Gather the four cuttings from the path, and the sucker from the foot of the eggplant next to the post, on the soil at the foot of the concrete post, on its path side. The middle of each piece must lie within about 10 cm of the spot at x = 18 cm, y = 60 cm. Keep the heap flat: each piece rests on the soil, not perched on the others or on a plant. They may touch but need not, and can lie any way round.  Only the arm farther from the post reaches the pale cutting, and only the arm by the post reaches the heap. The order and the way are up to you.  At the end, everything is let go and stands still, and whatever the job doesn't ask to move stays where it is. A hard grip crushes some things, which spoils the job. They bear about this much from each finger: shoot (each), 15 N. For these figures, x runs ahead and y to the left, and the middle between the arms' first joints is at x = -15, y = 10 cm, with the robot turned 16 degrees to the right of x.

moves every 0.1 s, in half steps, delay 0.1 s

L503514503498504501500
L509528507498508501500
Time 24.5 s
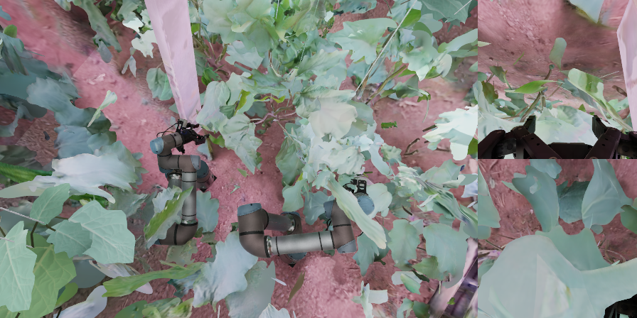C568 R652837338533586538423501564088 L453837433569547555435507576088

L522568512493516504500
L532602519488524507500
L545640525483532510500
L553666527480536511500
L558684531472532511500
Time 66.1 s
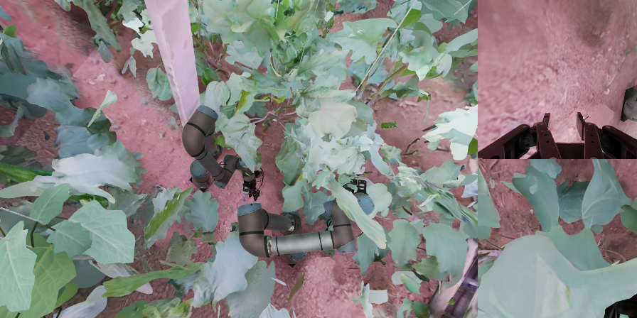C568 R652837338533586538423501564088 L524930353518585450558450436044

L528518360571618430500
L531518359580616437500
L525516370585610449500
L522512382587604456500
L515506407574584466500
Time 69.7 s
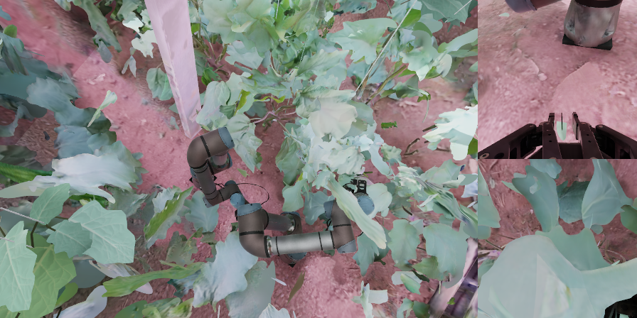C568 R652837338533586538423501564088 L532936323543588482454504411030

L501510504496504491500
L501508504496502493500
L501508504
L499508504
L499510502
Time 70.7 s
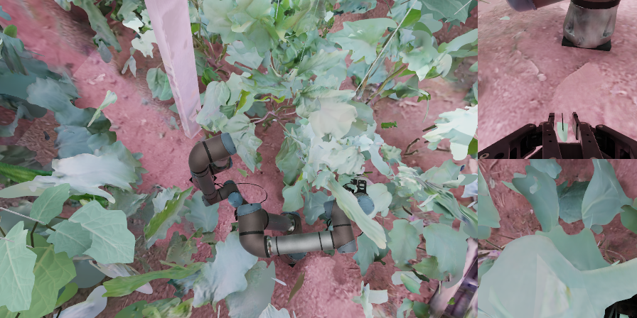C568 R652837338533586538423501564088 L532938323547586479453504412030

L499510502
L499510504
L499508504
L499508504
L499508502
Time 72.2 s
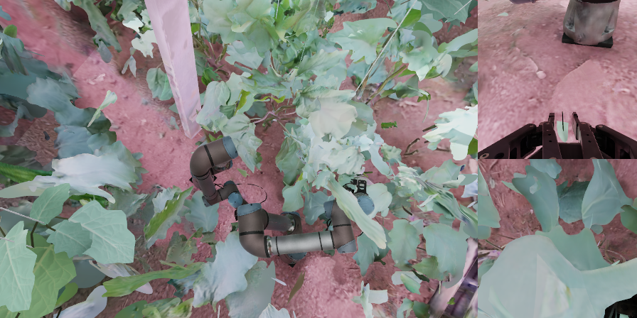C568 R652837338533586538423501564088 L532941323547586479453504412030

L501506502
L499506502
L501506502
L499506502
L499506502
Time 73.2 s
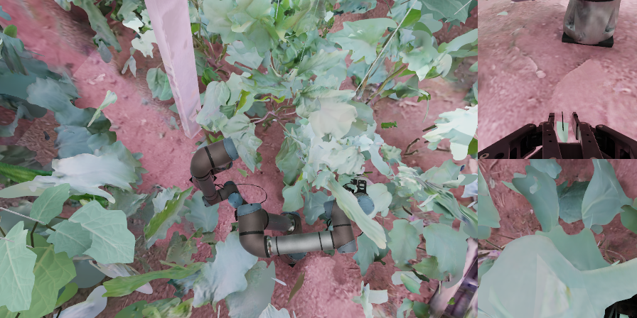C568 R652837338533586538423501564088 L532942323547585479453504412030

L500492500
L501492498
L501494498
L501496498
hold
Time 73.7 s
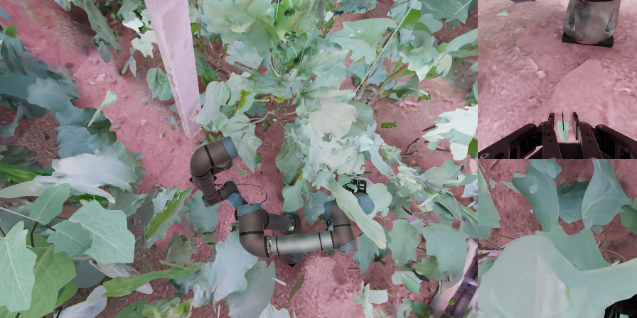C568 R652837338533586538423501564088 L532941323547586479453504412030

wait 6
L499502502
L499502504
L498504506
L498504506
L498504506
L498504506
L499504504
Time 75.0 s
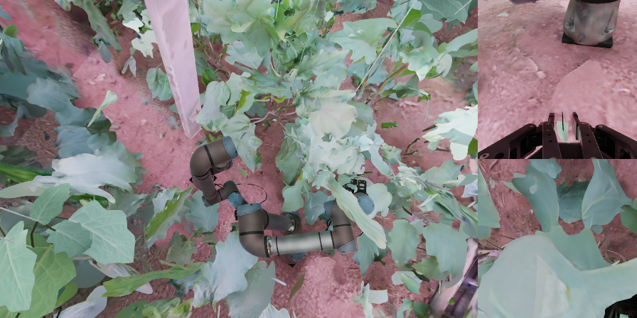C568 R652837338533586538423501564088 L532941323547585479453504412030

L499504504
hold
hold
hold
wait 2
L501498498498500499489
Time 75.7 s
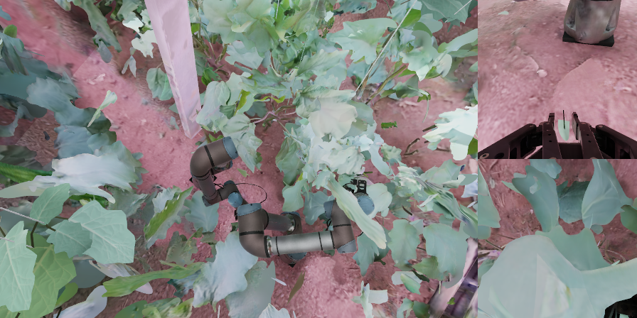C568 R652837338533586538423501564088 L532941324547586479453504412030

L501498498498500499489
L501498498498500499489
hold
hold
hold
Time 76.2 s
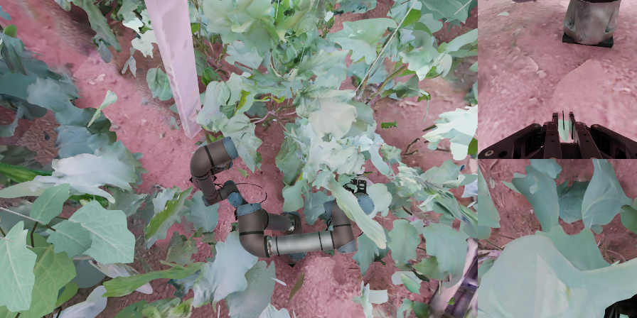C568 R652837338533586538423501564088 L532941323547585478453503412019

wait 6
L499498502
L500494500
L500484500
L500476500
L500468500
L502464499
L502466499
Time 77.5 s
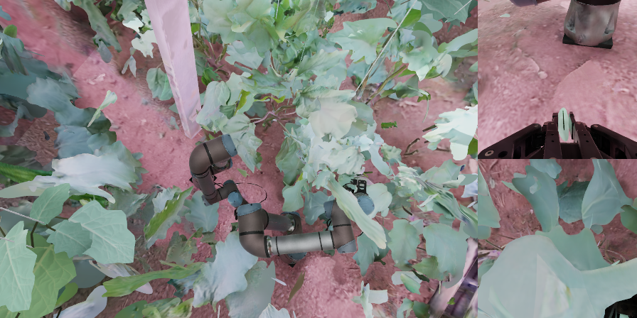C568 R652837338533586538423501564088 L531939324547586479453504412019

L502470499
L501480496
L501486496
L501492496
L501494496
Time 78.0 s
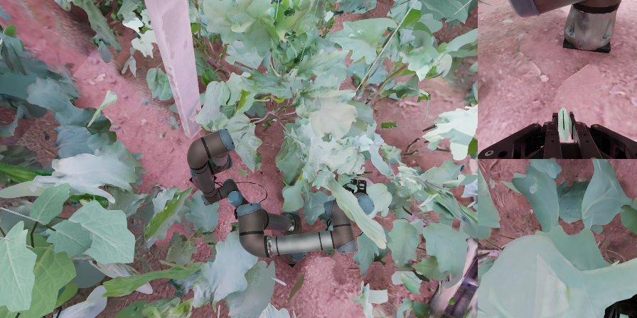C568 R652837338533586538423501564088 L532936324547586479453504412019

L501496496
L501496496
L501496498
hold
hold
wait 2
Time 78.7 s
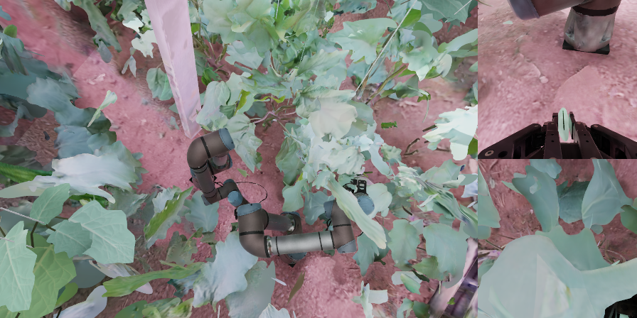C568 R652837338533586538423501564088 L532935324547585478453503412019

hold
L497498510492494506500
L497496518486488513500
L493490542465468528500
L489486563449452542500
L482482586434434559500
L478480604424420572500
L473478613423408583500
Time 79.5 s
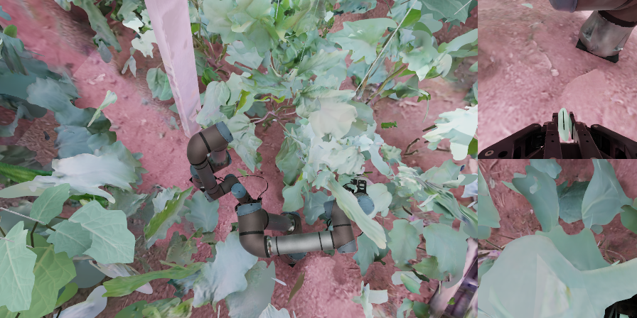C568 R652837338533586538423501564088 L530934330538587469472479406019

L471478619426400589500
L474478617432394595500
L476478616441390600500
L479478614450388605500
L482476611456388608500
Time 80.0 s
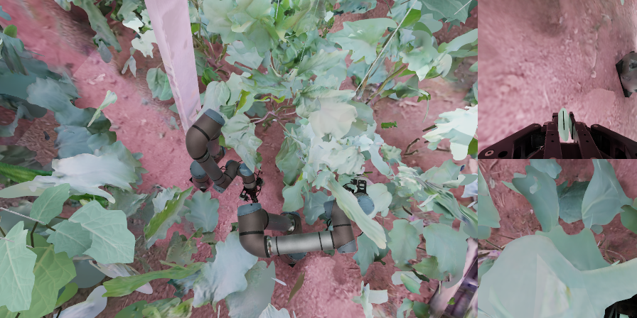C568 R652837338533586538423501564088 L526931348518585451537448423019

L479476613465388611500
L476476616471388614500
L467478621479386614500
L459480626485386616500
L440482635493386614500
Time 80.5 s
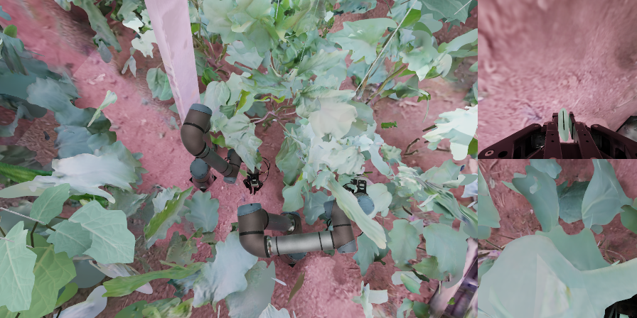C568 R652837338533586538423501564088 L523928365500581441593479471019

L425484643500386612500
L402484653513390603500
L384486659523396598500
L366490662535406584500
L353492663545416577500
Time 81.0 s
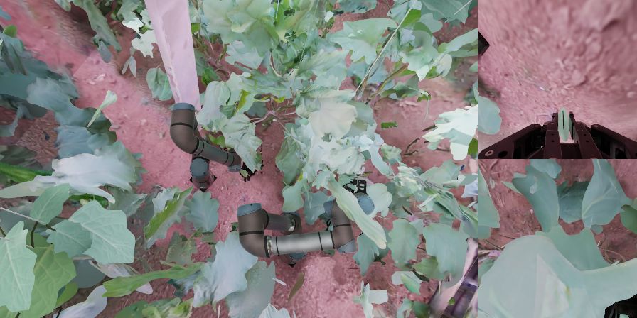C568 R652837338533586538423501564088 L511926387490580440590533529019

L345496665552428566500
L339498663559438558500
L338500665565450551500
L338500667568458546500
L337500669572468541500
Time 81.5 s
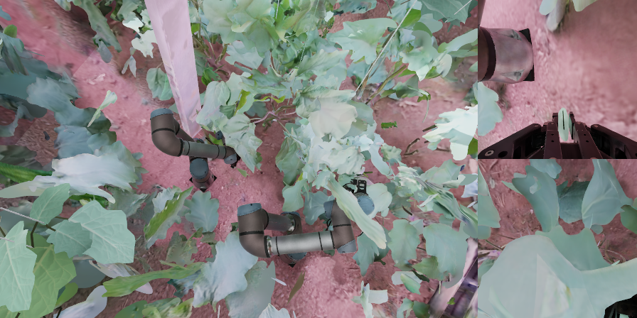C568 R652837338533586538423501564088 L488925412480589459558545568019

L337498669572476539500
L341496672573484537500
L343494672573490535500
L347496670572496532500
L353496665572502532500
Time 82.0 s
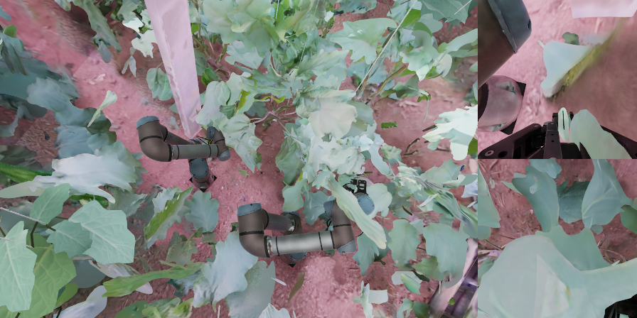C568 R652837338533586538423501564088 L464925438465593491541524588019

L376504640561504527500
L397512617551504525500
L428522580535504516500
L455530550522502510500
L474530526511502505500
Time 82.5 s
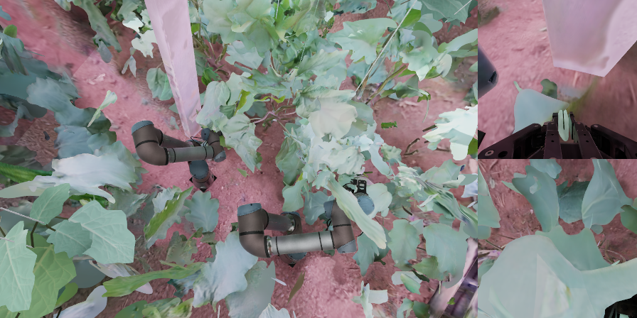C568 R652837338533586538423501564088 L447926458453586519541502591019

L486526513505500504500
L492518506
L495512503
L496508501
L496504501
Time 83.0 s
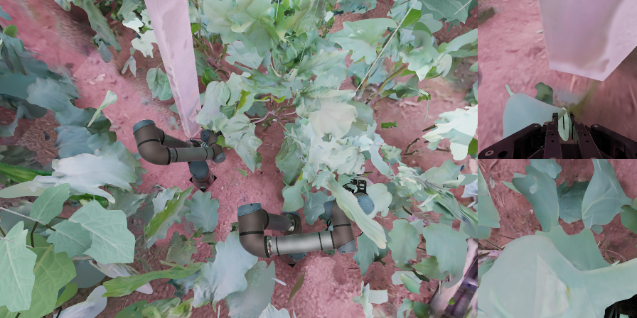C568 R652837338533586538423501564088 L445929460452585522541500591019

L498502501
L498502499
hold
hold
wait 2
L500498500500500500511
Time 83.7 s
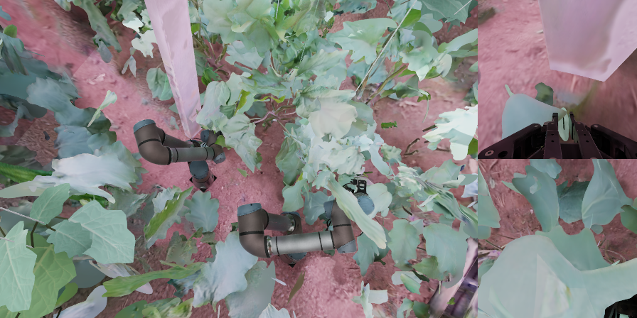C568 R652837338533586538423501564088 L444930460451585522541500591019

L500498500500500500511
L500498500500500500511
L502498501500500500511
hold
hold
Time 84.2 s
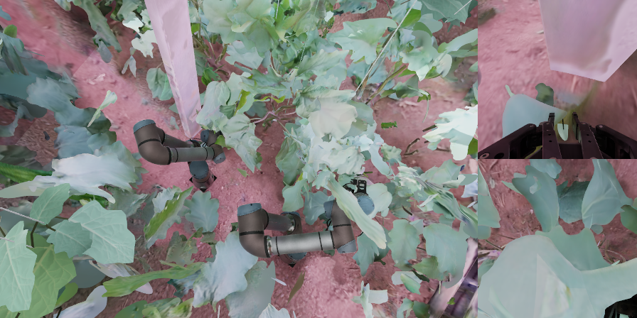C568 R652837338533586538423501564088 L444930460451584522541500591030

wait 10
R504514493497500503500
R508530486492500508500
R517570467483500518500
R526606451472500527500
R529642433461498535500
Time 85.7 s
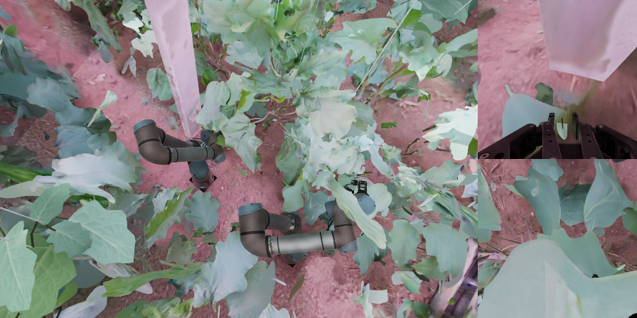C568 R654840336530589535423500564088 L445930460451585522541500591030

R531670419453496541500
R523688411443490540500
R513700406437484541500
R502706403430474537500
R494706403425466531500
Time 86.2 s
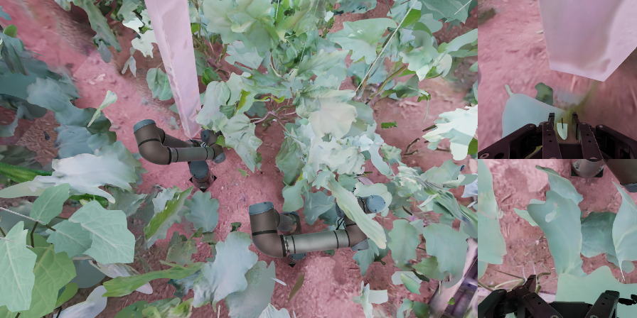C568 R658865324511599512421501562088 L445930460451585522541500591030

R496702403432468535500
R501698405439474539500
R518694403461494551500
R533692401479514561500
R549680391498532551500
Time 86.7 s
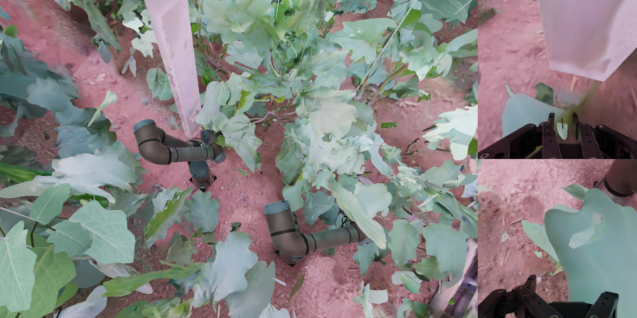C568 R659899308487597478414500550088 L445930460451585522541500591030

R559670384510544538500
R567644371517548507500
R569622361518550478500
R568598359517548455500
R564578360514546442500
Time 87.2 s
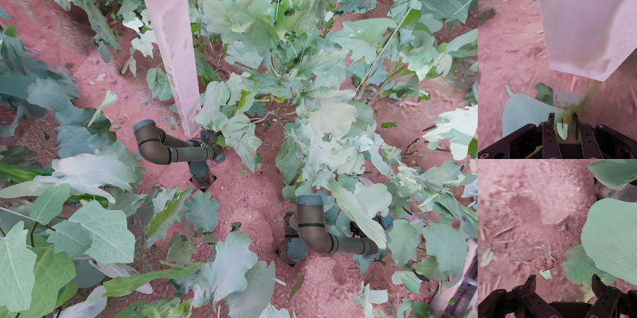C568 R668920292474596488426489567088 L445930460451585522541500591030

R551558381511538445500
R539542403509532453500
R524526434507522469500
R513516460503514480500
R506508479501508490500
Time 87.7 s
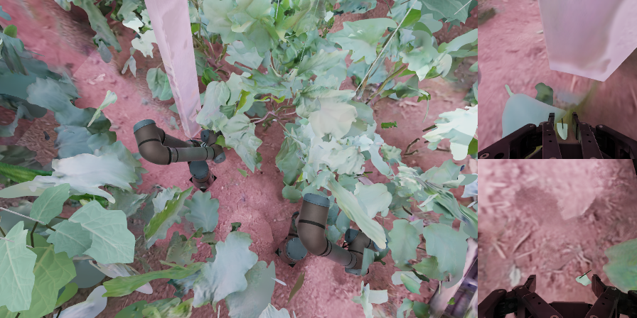C568 R675929275497600497439501579088 L445930460451585522541500591030

R503504490
R501502496
hold
hold
hold
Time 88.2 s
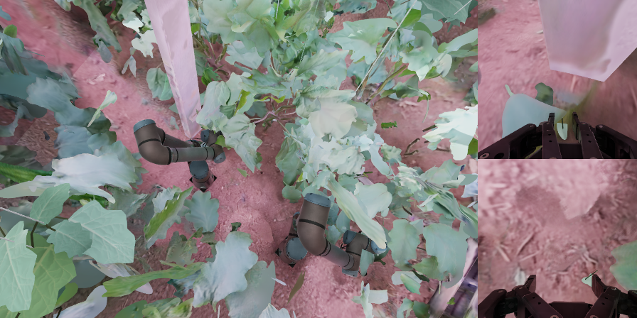C568 R675930273501600497441503581088 L445930460451585522541500591030

hold
R498502508500508500473
R494504513500516500473
R485512531501540498473
R478520548501560498490
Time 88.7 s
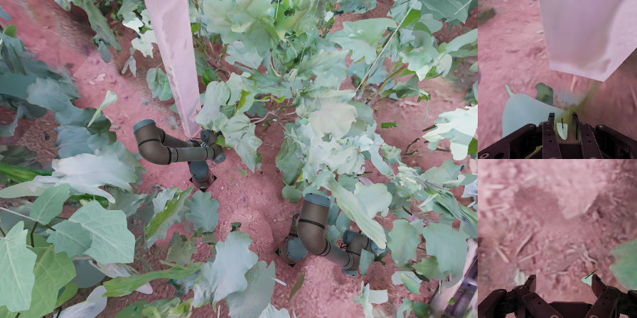C568 R675930274501600497444503583080 L445930460451585522541500591030

R470528564503584497488
R463536575503600497500
R460536578503606497500
R460536578503606497500
R465528567503588497500
